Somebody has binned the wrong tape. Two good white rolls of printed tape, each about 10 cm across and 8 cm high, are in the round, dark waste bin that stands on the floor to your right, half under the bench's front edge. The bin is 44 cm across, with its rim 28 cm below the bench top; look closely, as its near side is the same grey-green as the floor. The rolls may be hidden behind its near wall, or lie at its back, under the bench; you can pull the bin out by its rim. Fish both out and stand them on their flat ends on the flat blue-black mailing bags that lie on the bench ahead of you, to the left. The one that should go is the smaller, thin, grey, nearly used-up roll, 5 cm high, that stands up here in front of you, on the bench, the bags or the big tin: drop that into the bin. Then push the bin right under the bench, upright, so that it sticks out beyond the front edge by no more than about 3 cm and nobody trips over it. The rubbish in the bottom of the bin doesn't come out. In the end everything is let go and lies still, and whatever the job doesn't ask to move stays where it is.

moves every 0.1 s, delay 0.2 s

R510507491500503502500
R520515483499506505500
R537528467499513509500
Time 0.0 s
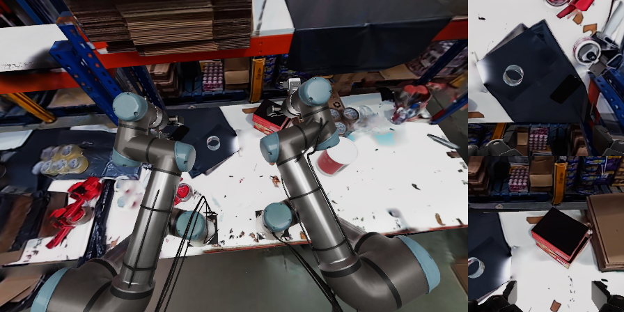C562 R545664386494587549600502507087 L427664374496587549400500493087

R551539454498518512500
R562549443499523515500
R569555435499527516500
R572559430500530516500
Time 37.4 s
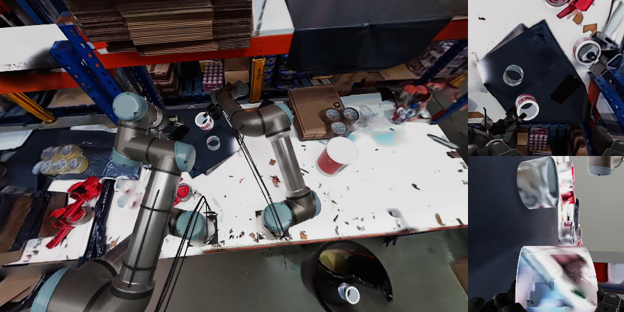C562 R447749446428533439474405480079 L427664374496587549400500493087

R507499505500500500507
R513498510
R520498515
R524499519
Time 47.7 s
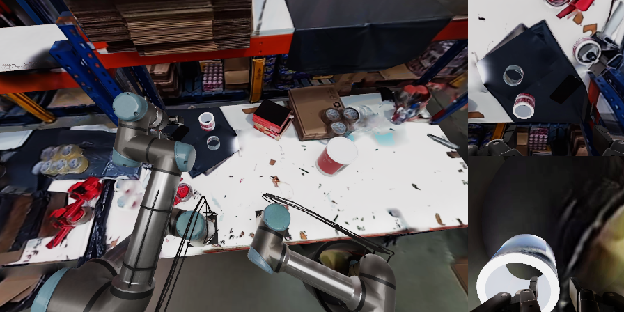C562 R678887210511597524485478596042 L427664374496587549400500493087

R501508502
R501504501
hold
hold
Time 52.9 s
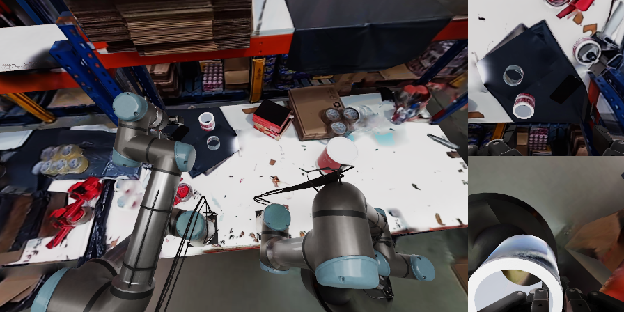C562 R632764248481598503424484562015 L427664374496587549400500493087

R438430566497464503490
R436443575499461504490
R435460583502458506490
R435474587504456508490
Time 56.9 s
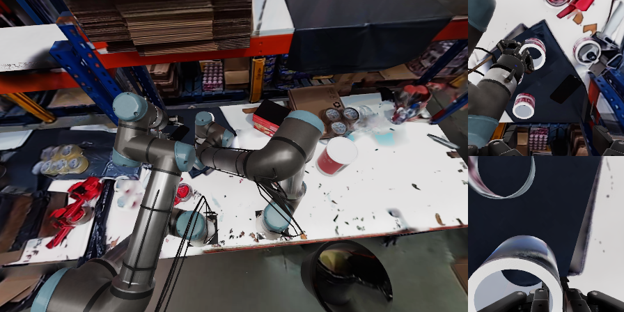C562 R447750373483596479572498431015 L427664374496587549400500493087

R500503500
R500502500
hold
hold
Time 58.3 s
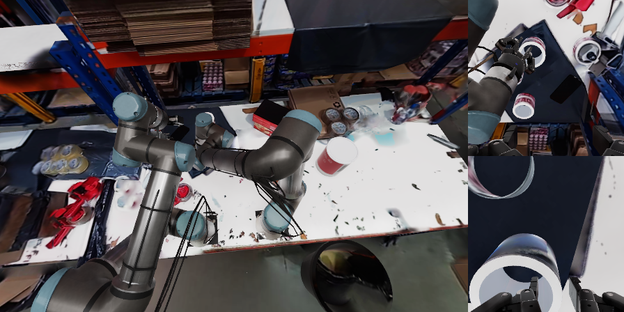C562 R447752373483596479572498431043 L427664374496587549400500493087

R508458509
R515449516501502502500
R522442522502503504500
R538447539502505507500
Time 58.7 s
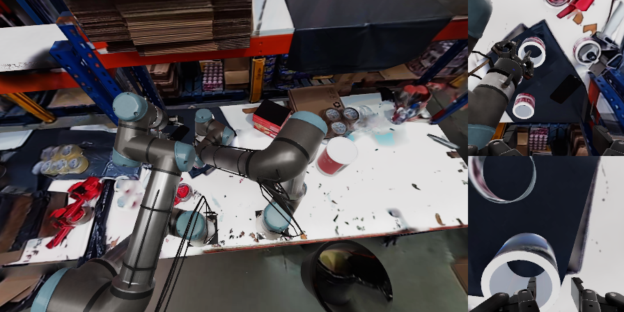C562 R448745375483596479572498431045 L427664374496587549400500493087

R551453553502507509500
R559475567500508508500
R562493575498508506500
R553516570496506503500
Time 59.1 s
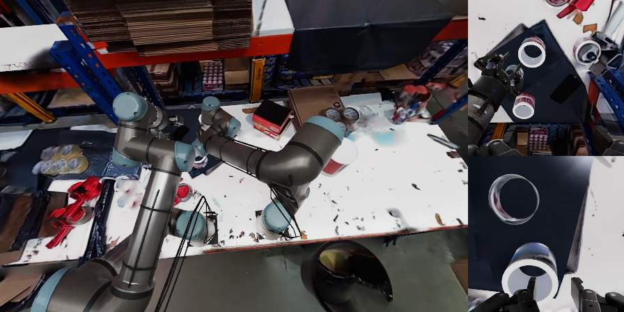C562 R456732383478596481570502428045 L427664374496587549400500493087

R543533561495505501500
R528539543495503500500
R516539528496501499500
R508530516
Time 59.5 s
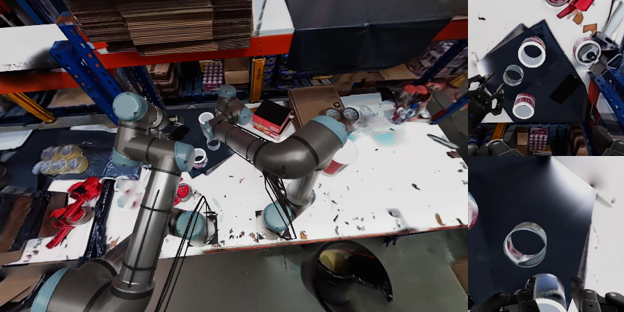C562 R469735402474594480565502424045 L427664374496587549400500493087

R504520508
R502512504
R501506502
R500503501
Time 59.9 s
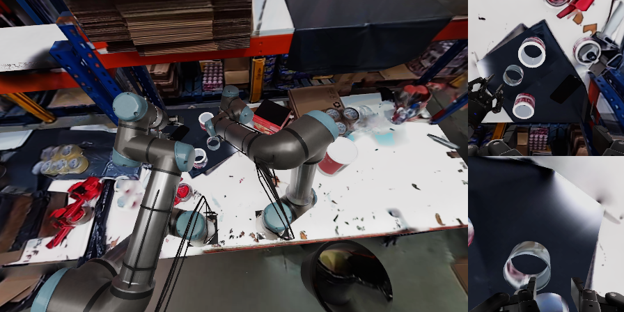C562 R471741405474594478565500424045 L427664374496587549400500493087

R500502501
hold
hold
hold
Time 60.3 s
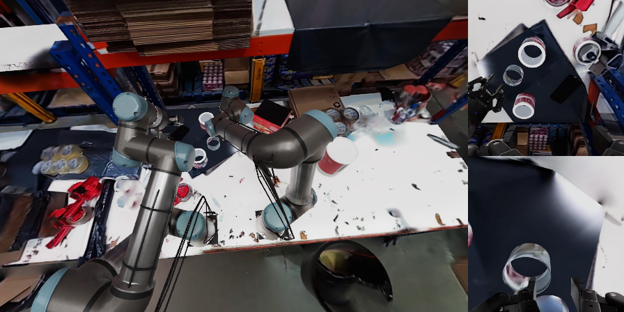C562 R471742405475594478565500424045 L427664374496587549400500493087

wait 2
R497509498500500500490
R494519496500500500490
R491528494500500500491
R490535492
R490537492
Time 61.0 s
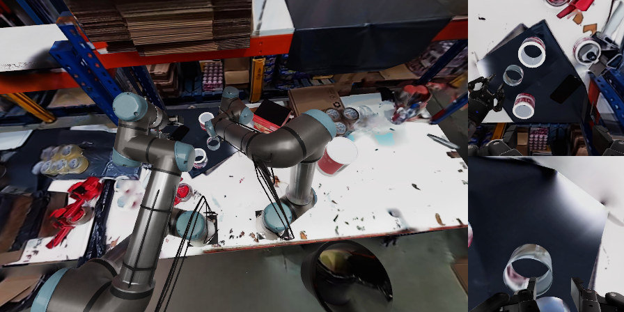C562 R470745405474594478565500424037 L427664374496587549400500493087

R490537491
R491534492
R492530492
R494522494
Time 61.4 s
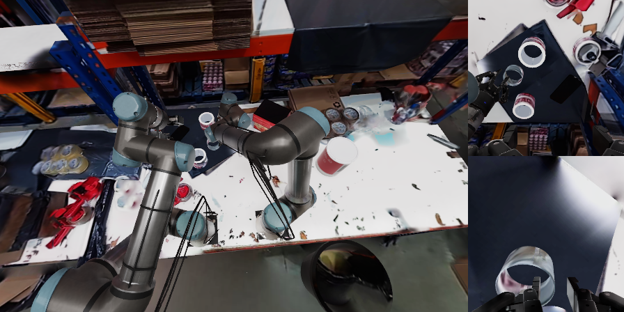C562 R468752404474594478565500424036 L427664374496587549400500493087

R496514495
R498508497
R499504498
R500502498
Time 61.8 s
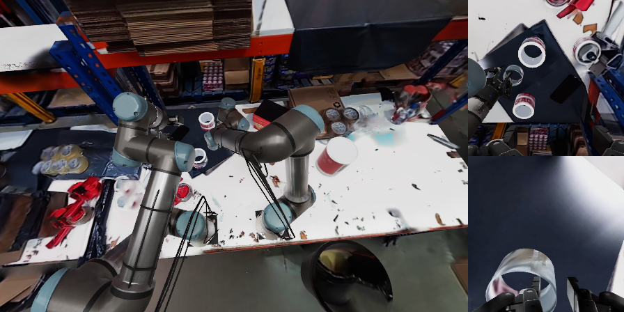C562 R466758403474594478565500424036 L427664374496587549400500493087

R500502499
hold
hold
hold
hold
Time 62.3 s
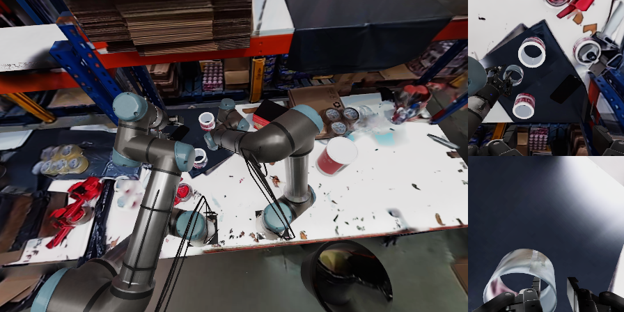C562 R466759402474594478565500424036 L427664374496587549400500493087

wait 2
R500500500500500500464
R500500500500500500464
R500500500500500500464
hold
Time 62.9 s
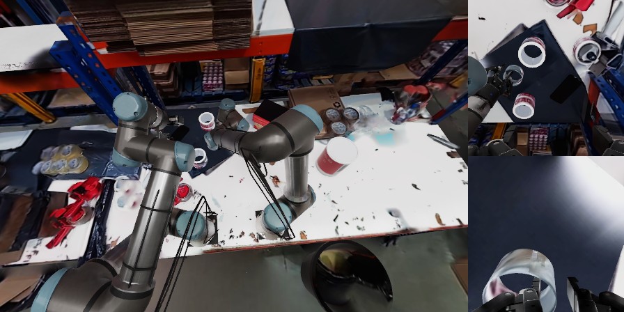C562 R466759402474594478565500424036 L427664374496587549400500493087

R500501499500500500478
R500501499500500500494
R500490500500500500494
R500478500500500500494
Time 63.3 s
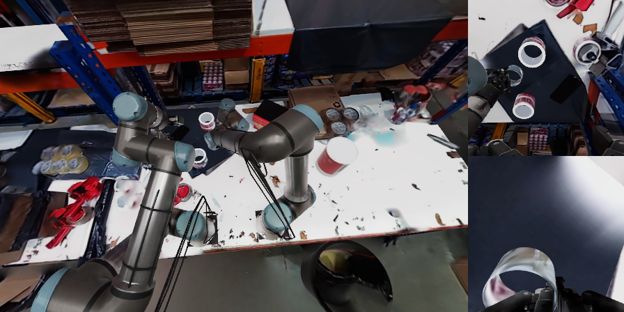C562 R466759402474594478565500424006 L427664374496587549400500493087

R505460496500501501494
R508443494501502502494
R526441481500506503494
R542444470498509503494
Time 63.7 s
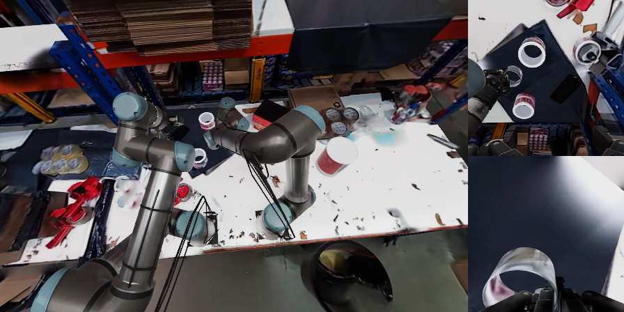C562 R467753402474594478565500424006 L427664374496587549400500493087

R549457464497510503494
R550470462497510502494
R538482471498507502494
R525490481499505501494
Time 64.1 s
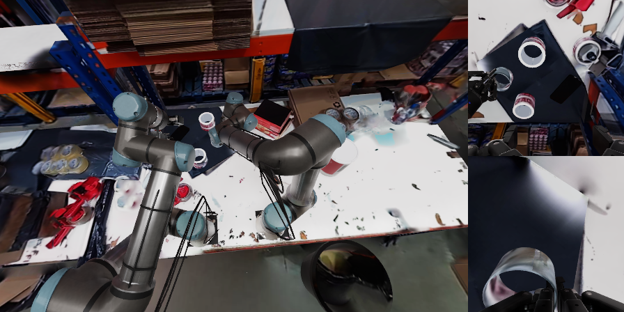C562 R475742396471593478560500420006 L427664374496587549400500493087

R514494489
R507497495
R503498498
R502498499
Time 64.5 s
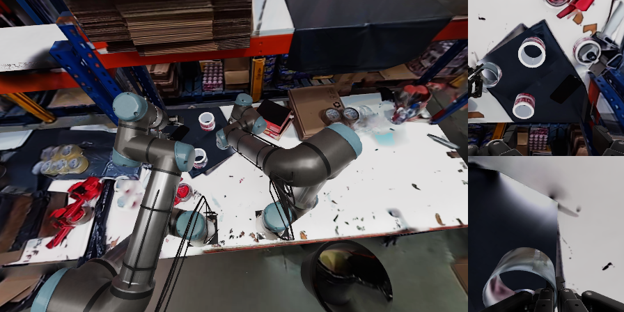C562 R482739391469593478556499417006 L427664374496587549400500493087

hold
hold
hold
hold
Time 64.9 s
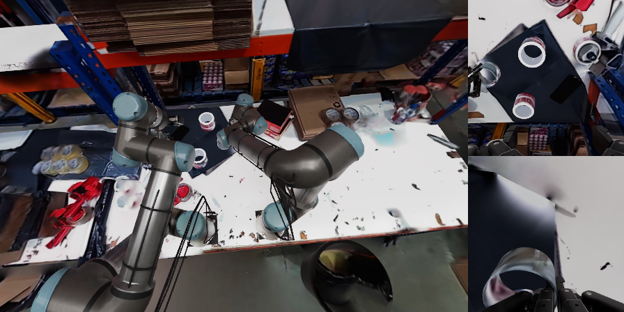C562 R483738390469593479556500417006 L427664374496587549400500493087

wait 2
R511499492499502500494
R522498483498504501494
R544498467496508501494
R561498453495512502494
R576500442494515502494
R584501434494518502494
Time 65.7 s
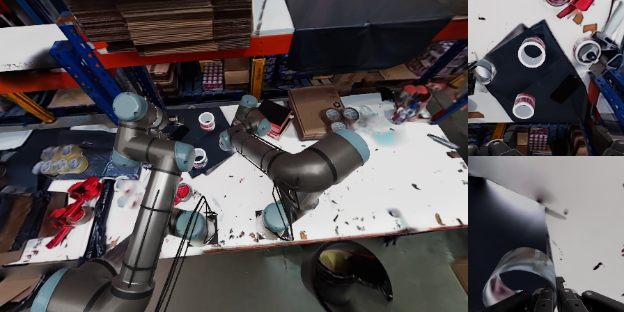C562 R490737386467592478552498415006 L427664374496587549400500493087

R589503429494519502494
R591505426495521502494
R591506424495522502494
R591507423496523501494
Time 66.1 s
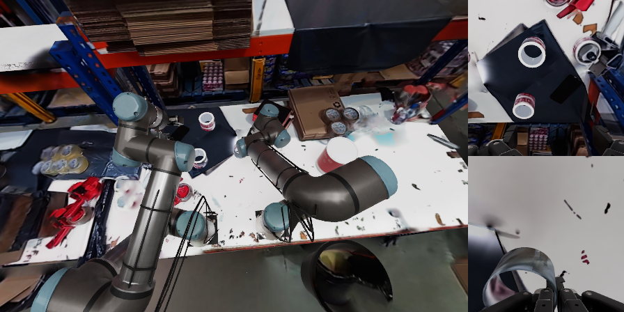C562 R511737371463590479539494408006 L427664374496587549400500493087

R589508422496525500494
R588508421496526500494
R587508420497527499494
R586509418497528498494
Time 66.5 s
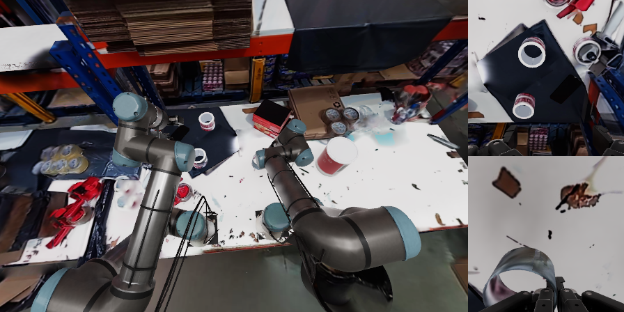C562 R534739353458589484520491402006 L427664374496587549400500493087

R584508416497530497494
R583508414497531495494
R579507411498532494494
R576506408498533494494
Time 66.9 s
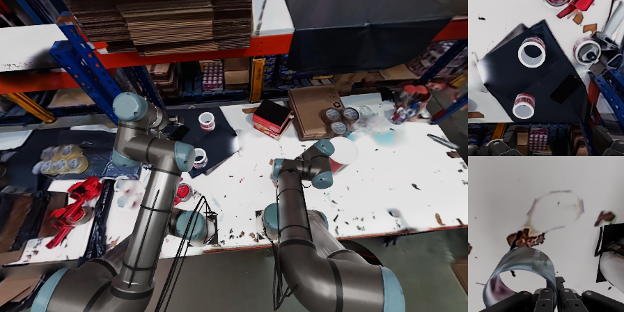C562 R553740337457590491499489401006 L427664374496587549400500493087

R571505404498533493494
R567504401497533493494
R564502399498534492494
R561502397498534492494
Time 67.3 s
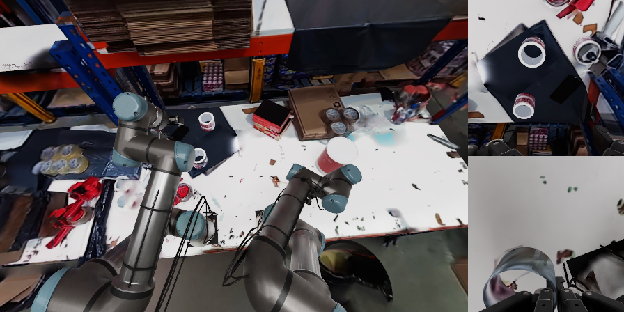C562 R573742316460592501471489405006 L427664374496587549400500493087

R559502395498534492494
R558502394499534492494
R557503393500533493494
R556505392500532493494
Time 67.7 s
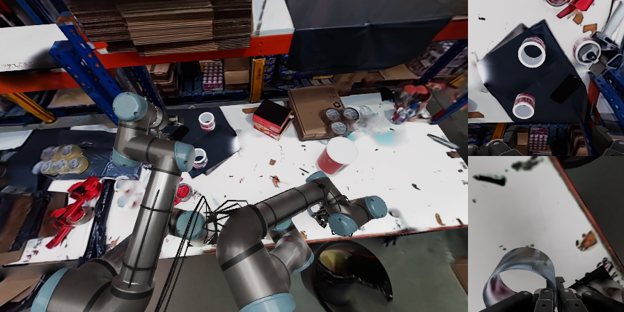C562 R589742293468594510445490417006 L427664374496587549400500493087

R556514393501531494495
R555523395502530495495
R554541403502527497495
R552557411503525498495
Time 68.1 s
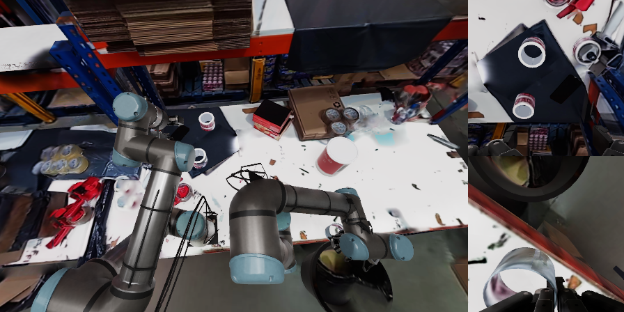C562 R604743268477596518424494435005 L427664374496587549400500493087

R550573423503522500495
R548585432503519500495
R546593439503517501495
R545598444502516501495
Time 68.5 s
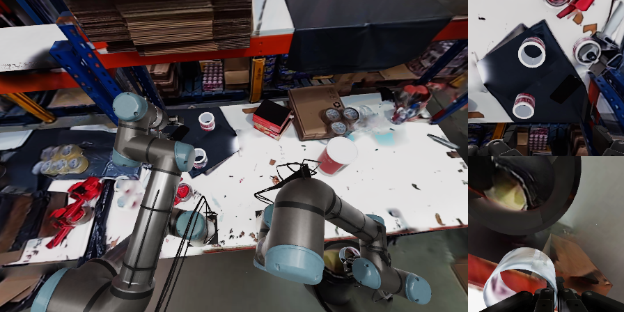C562 R618755247484596524412497453005 L427664374496587549400500493087

R544601447502515501495
R543602450502515500495
R542603451502515500495
R542604452502514499495
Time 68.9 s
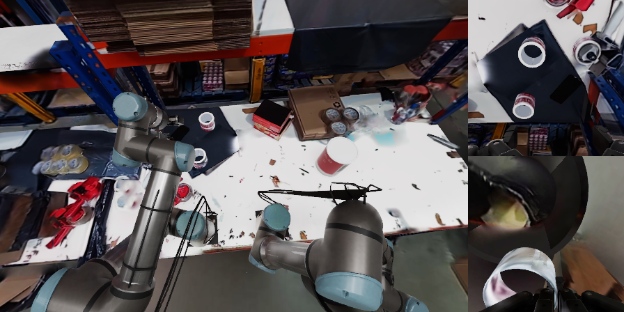C562 R630778233486595528406497466005 L427664374496587549400500493087

R541605453501514499495
R540606454501514498495
R538606456501513498495
R535606459501512498495
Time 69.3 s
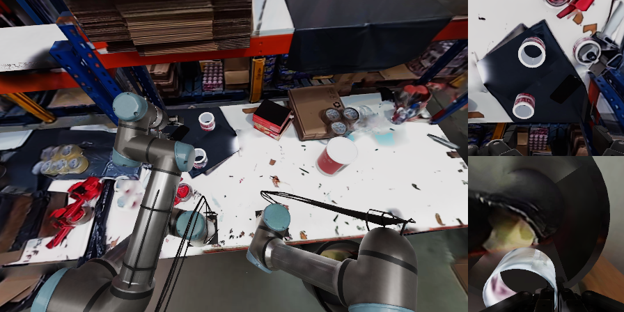C562 R640802222490595531403498477005 L427664374496587549400500493087

R528599467500510499495
R522592474500508499495
R514575483500505499495
R508561490500503500495
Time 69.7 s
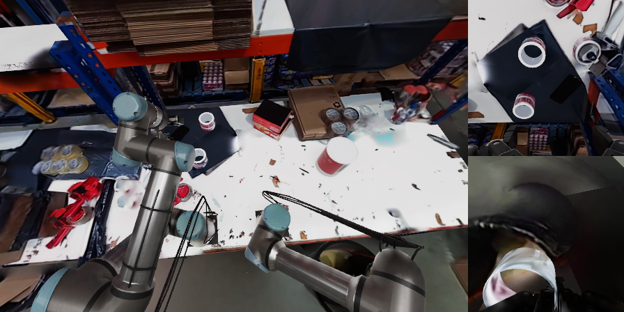C562 R649827212495594533401499487005 L427664374496587549400500493087

R503541495
R501526498
R500515499
R500508500
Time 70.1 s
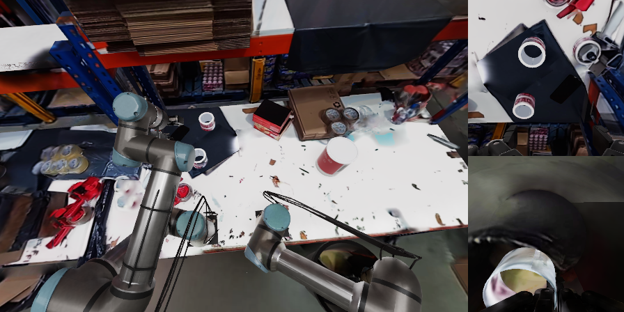C562 R652842209496594533400500490005 L427664374496587549400500493087

R500504500
R500502500
hold
hold
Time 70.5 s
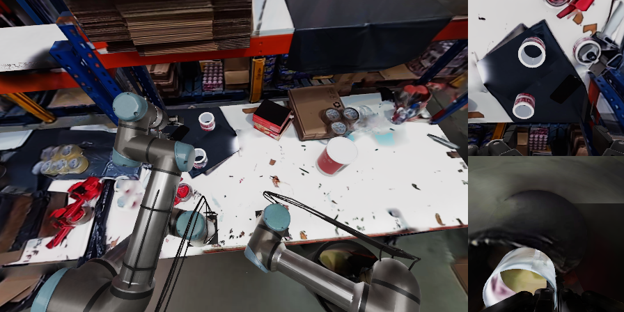C562 R652845209496594533400499491005 L427664374496587549400500493087

hold
hold
R500499500500500500540
R500499500500500500540
R500489500500500500540
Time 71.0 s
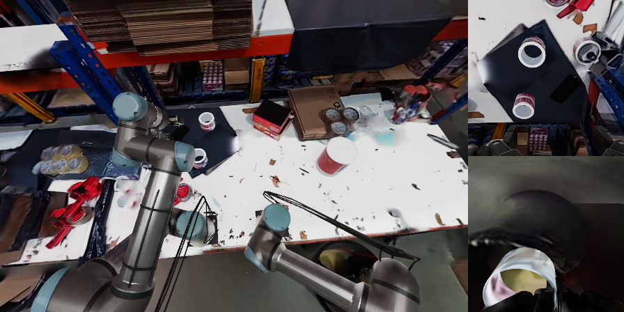C562 R652845209496594533400499491005 L427664374496587549400500493087

R500479500500500500540
R501461489501501499540
R502446477502502499536
R504445452503503499524
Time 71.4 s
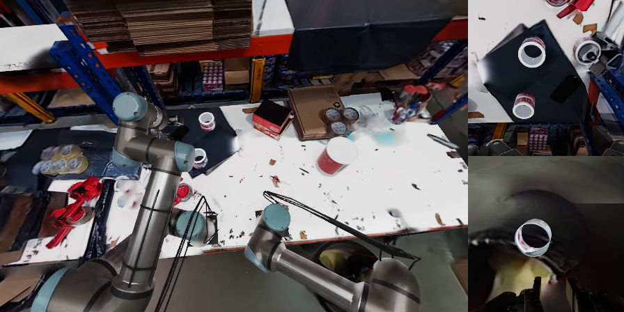C562 R652843209496594533400499491039 L427664374496587549400500493087

R505448430505505499525
R508462411506505499514
R508475399508506499500
R508495394509506499500
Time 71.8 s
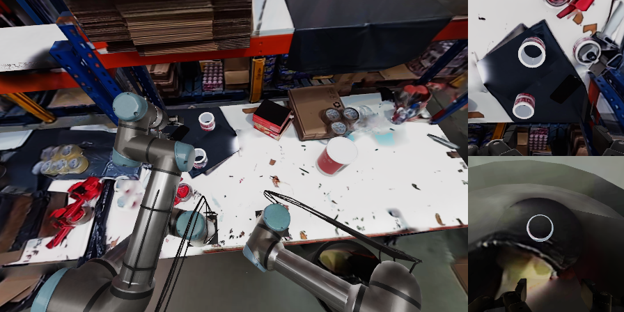C562 R653831199498594535400500493069 L427664374496587549400500493087

R506514394510506499500
R507540409511505499500
R507561424512504499500
R508582452513502500500
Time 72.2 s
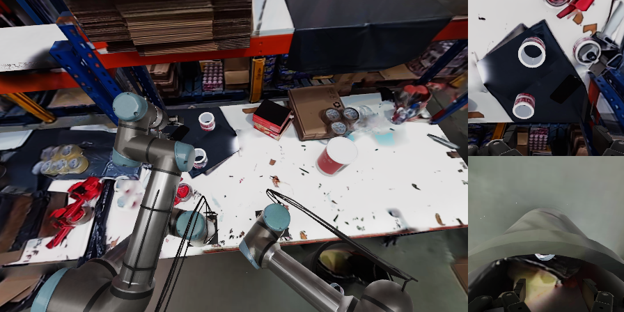C562 R657829175500591541400501498070 L427664374496587549400500493087

R509596475514500500500
R509602499514498501500
R509604515513497501500
R507594525511496501500
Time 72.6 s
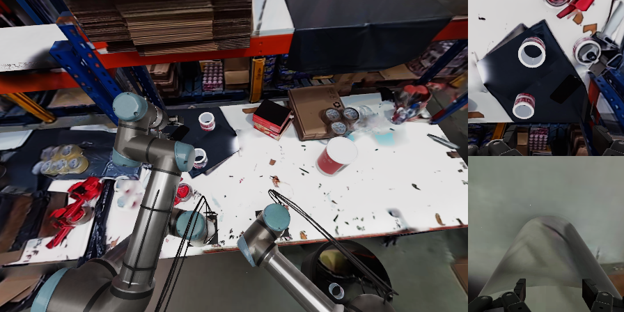C562 R660846160501586551400501500070 L427664374496587549400500493087

R506584531509496501500
R505566530507497500500
R504551527505497500500
R502534519503498500500
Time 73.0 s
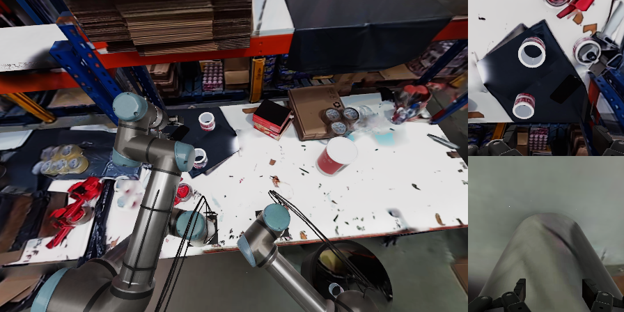C562 R662869165499581559400500497070 L427664374496587549400500493087

R501521513
R501512508
R500506504
R500504503
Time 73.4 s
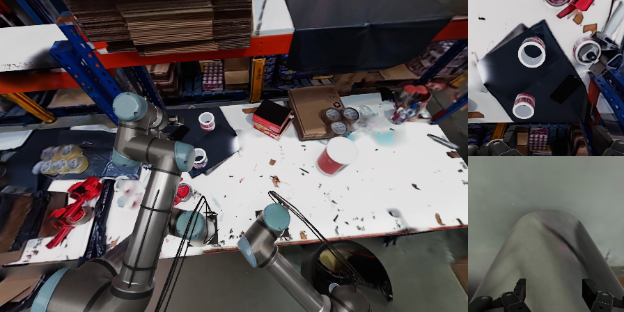C562 R662878170497579561400500496070 L427664374496587549400500493087

R500502502
R500502501
hold
hold
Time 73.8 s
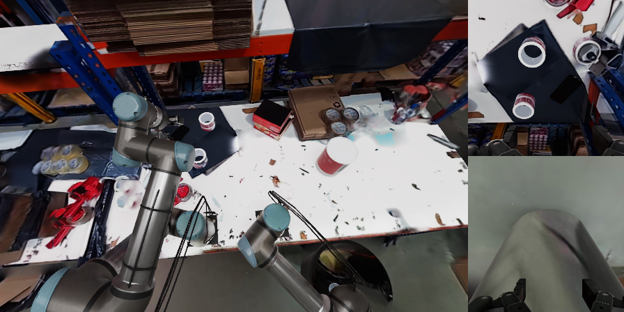C562 R662879170497579561400500495070 L427664374496587549400500493087

hold
hold
hold
hold
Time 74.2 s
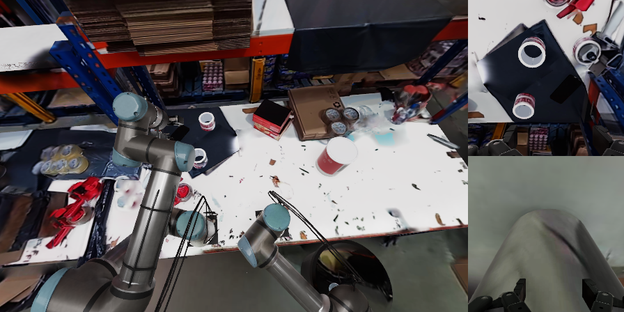C562 R662880171497579561400500495070 L427664374496587549400500493087

R500499505502500500500
R499500511
R499499517504500500500
R499499521505500500500
R501495521505500500500
R502495522506500500500
R501495524506500500500
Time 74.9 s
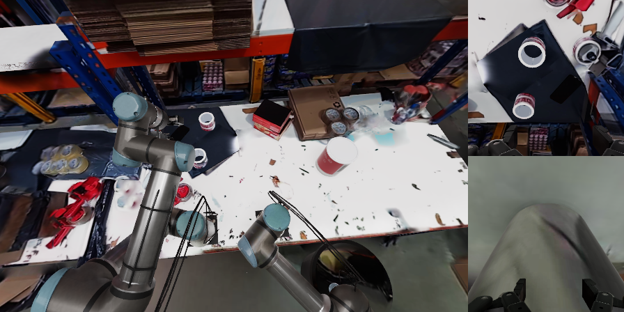C562 R661880175497577564400500495070 L427664374496587549400500493087

R501495528507500500500
R501495534507500500500
R501495538508500500500
R501495542509500500500
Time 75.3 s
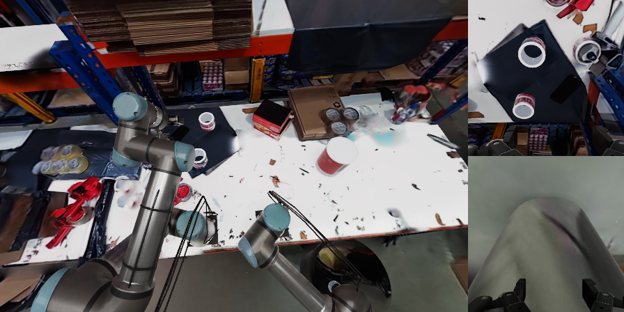C562 R661879180497574568400500495070 L427664374496587549400500493087

R501496545510500500500
R500496547510500500500
R500496548510500500500
R500496549510500500500
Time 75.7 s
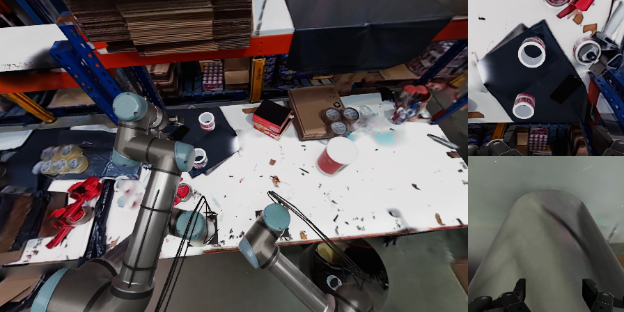C562 R661879189497569573400500495070 L427664374496587549400500493087

R500496549510500500500
R501496549510500500500
R500496549510500500500
R500496549509500500500
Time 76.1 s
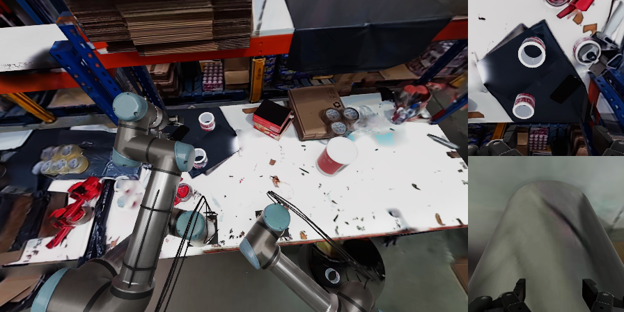C562 R660878201496562578400500496070 L427664374496587549400500493087

R500496548509500500500
R500496548509500500500
R501496548509500500500
R501497548509500500500
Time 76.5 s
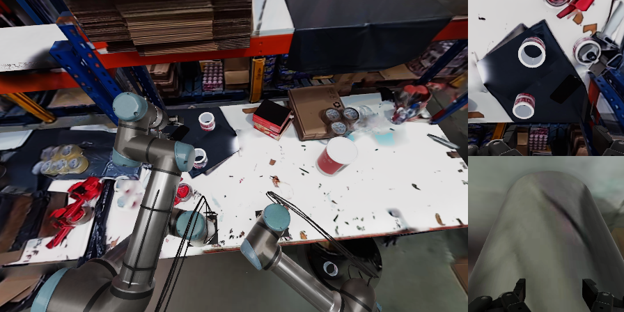C562 R660878214496555583400500496070 L427664374496587549400500493087

R501497549509500500500
R500497549509500500500
R500497549508500500500
R500497549508500500500
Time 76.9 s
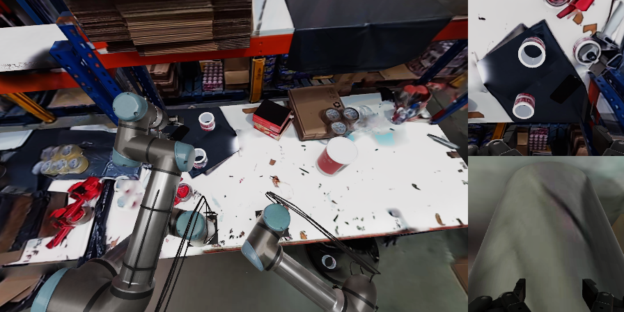C562 R660877224496549587400500496070 L427664374496587549400500493087

R500497548508500500500
R500496548508500500500
R500497548508500500500
R500497548507500500500
